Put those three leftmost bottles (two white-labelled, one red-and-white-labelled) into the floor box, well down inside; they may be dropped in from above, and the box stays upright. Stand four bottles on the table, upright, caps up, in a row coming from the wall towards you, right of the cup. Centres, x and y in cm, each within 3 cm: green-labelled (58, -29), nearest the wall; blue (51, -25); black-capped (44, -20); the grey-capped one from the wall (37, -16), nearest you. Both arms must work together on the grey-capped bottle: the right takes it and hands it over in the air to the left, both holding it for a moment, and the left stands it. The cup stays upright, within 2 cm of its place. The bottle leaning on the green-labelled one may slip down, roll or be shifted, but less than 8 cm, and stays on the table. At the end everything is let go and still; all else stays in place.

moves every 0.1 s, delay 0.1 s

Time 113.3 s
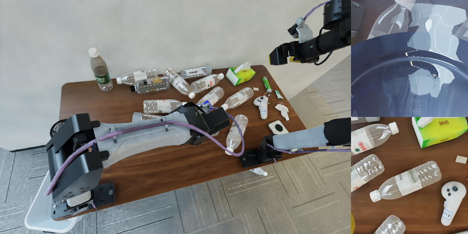C561 R612591373488587548598502521094 L522635325496578562559552438067

L476484529521493487500
L476485527520493487500
L476484526520493487500
L475485525519493487500
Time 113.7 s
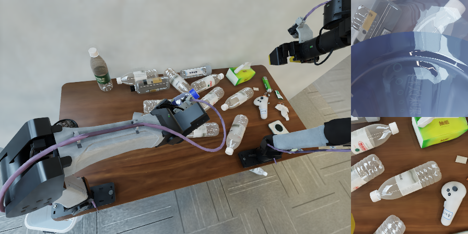C561 R612591373488587548598502521094 L510631332498566575570554454067

L473484525519492486500
L472484525519492486500
L472484524518492486500
L472485524518492486500
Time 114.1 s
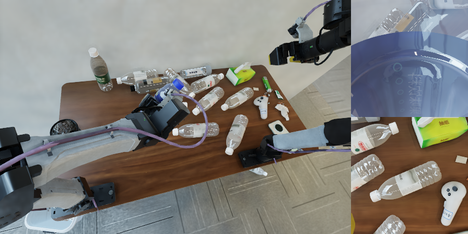C561 R612591373488587548598502521094 L498628339497554584581551470067

L472485524518492486500
L472486525518492487500
L472486525518491487500
L472488525517491487500
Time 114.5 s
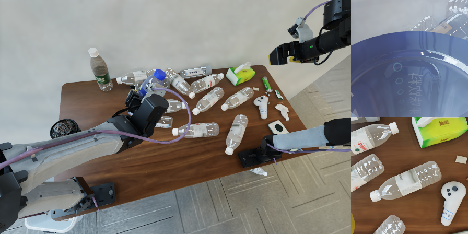C561 R612591373488587548598502521094 L485626345493542591589544487067

L471489524517491487500
L471492523517491487500
L472494523517492487500
L474498522516492488500
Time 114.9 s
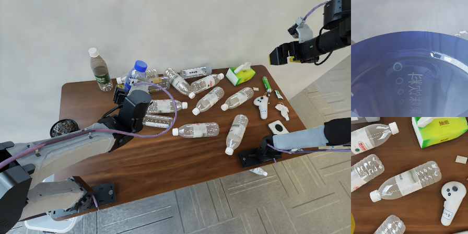C561 R612591373488587548598502521094 L472624351483530594594534506067

L476504522515493489500
L477508520514493489500
L476510519514493489500
L476510518515493489500
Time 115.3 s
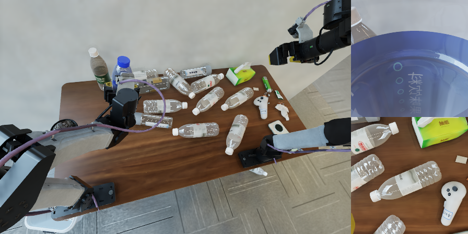C561 R612591373488587548598502521094 L460626357473521594594525522067

L475511516515493489500
L475513514515492489500
L474514513515492489500
L473518512514492490500
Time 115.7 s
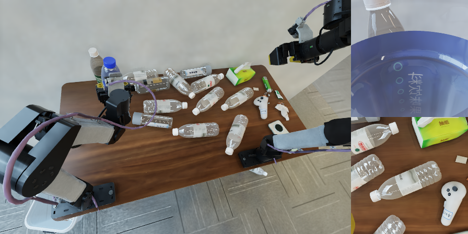C561 R612591373488587548598502521094 L450632362463515592592514535067

L473521510512492491500
L482514506510495493500
L489513505507497495500
L494513506506499497500
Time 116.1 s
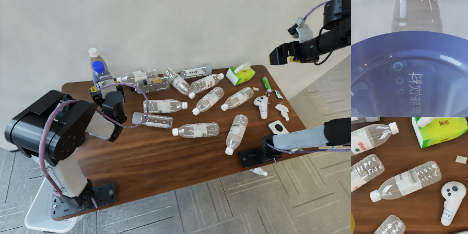C561 R612591373488587548598502521094 L441639364454511588589506545067

L493519506504499498500
L495517506
L499512505502500499500
L502508505503501499500
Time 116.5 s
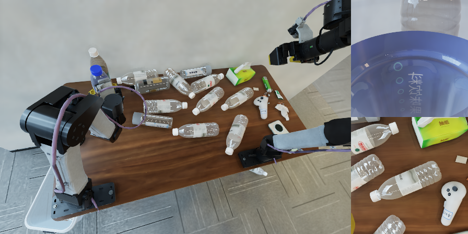C561 R612591373488587548598502521094 L438644365452512587587505548067

L502510505
L502514504
L501514503500502500500
L502510503
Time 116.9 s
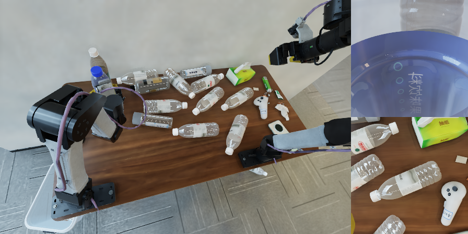C561 R612591373488587548598502521094 L437647366451512586587504549067

L502509503
L503511503
L503511503
L503508503
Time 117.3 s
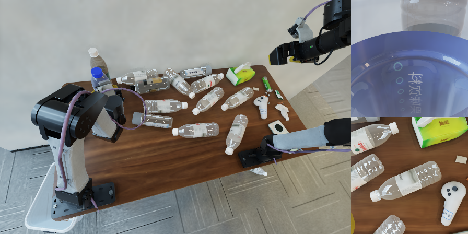C561 R612591373488587548598502521094 L437649366451512586587505549067

L504505503
L504505503
L504505502
L504506502
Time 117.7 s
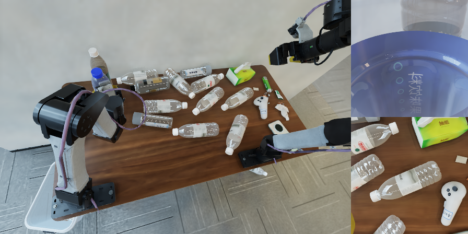C561 R612591373488587548598502521094 L437649366451511586587504549067

L503505502
L503503502
L503503501
L502503501
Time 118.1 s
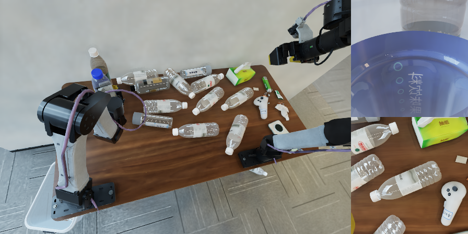C561 R612591373488587548598502521094 L437649366451510587587502549067

L501503500
L501503500
L500502500
L500502499
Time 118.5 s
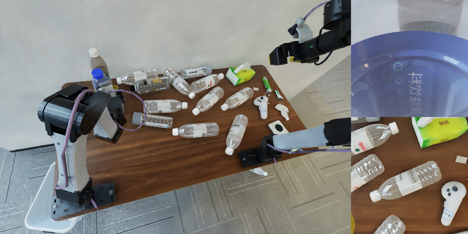C561 R612591373488587548598502521094 L438650366452510587588502548067

L500502499
L500502499
L500502499
L500502499
L500502499
L500502499
L500502499
L500502499
L500502499
L500502499
L500502499
L500506499495500501500
L500510500493500501500
L499508501492500500500
L499505502493499499500
L498504502494499499500
L498504502495499499500
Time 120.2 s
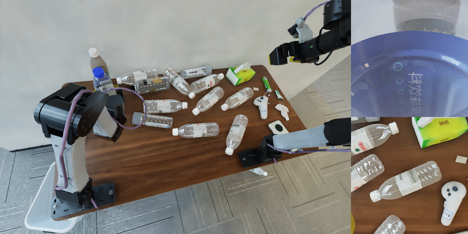C561 R612591373488587548598502521094 L438650367452513587588505547067

L498504501496500499522
L498504500497500499522
L498501500499499498514
L497493501503499497500
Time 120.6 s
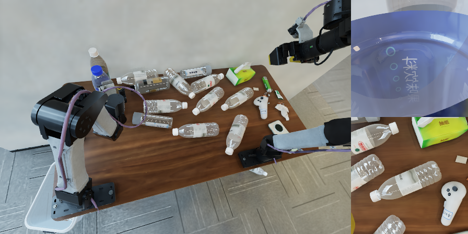C561 R612591373488587548598502521094 L438653367453519586588509546088

L497490502505498497500
L498488502506499497500
L499487498505498498500
L500487494504497499500
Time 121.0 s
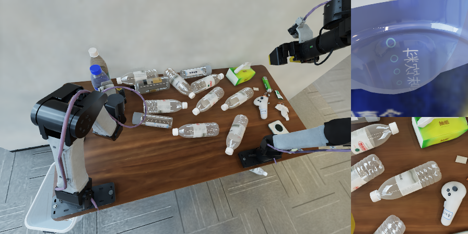C561 R612591373488587548598502521094 L438654367453520586588509546088

L503485485502497500500
L505487477499496501500
L511486473497498503506
L515485473496499504506
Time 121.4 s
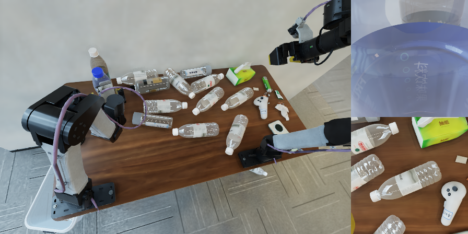C561 R612591373488587548598502521094 L438649363452519586588507548089

L516488473493502508500
L517491473490505512500
L516494475486507517500
L516496477484509521500
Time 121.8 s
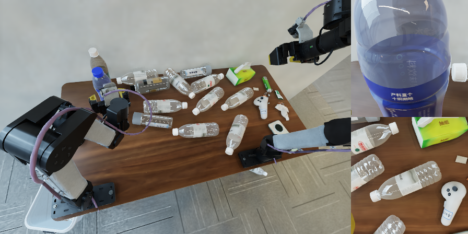C561 R612591373488587548598502521094 L445643356455519587589512543093

L516497482482510524500
L517499484481511525500
L520497489481513526495
L524495494482515526495
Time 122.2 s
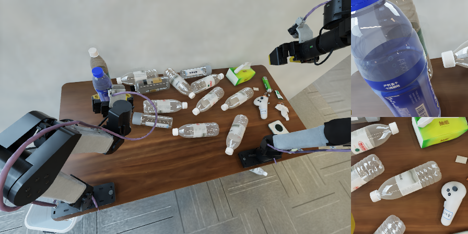C561 R612591373488587548598502521094 L451639352461523589589533530093

L527492501483517525490
L529489507484518523493
L528490511485519523490
L527493511485519523494
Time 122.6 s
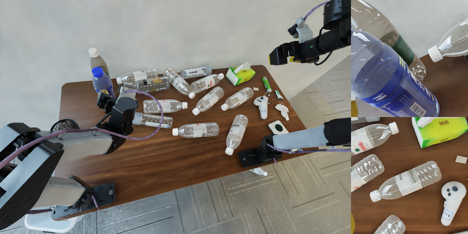C561 R612591373488587548598502521094 L458635352469528591584554511081

L524499511484519522490
L522501511483519522493
L520503512483519521490
L519504513482520520494
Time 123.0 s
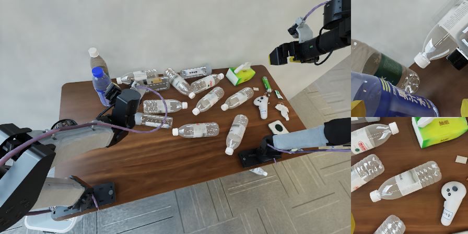C561 R612591373488587548598502521094 L465634356479537591572568489069

L518506516481519519490
L519508519481520519493
L521512521481520518490
L520514520481521517494
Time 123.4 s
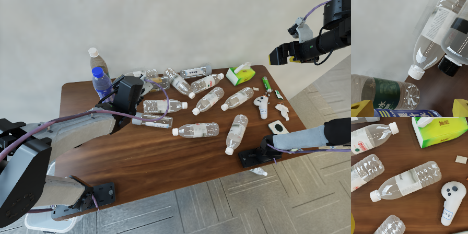C561 R612591373488587548598502521094 L470632362488547587557575467057

L514519518482520515492
L510522517483520514495
L501530512484518513500
L496534508485516512500
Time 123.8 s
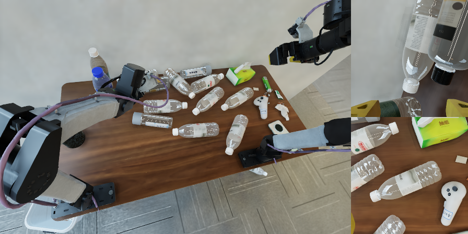C561 R612591373488587548598502521094 L473636368495559580541575447049

L497528504489512509500
L497523502491510507500
L499517503494508506500
L497515503495507505500
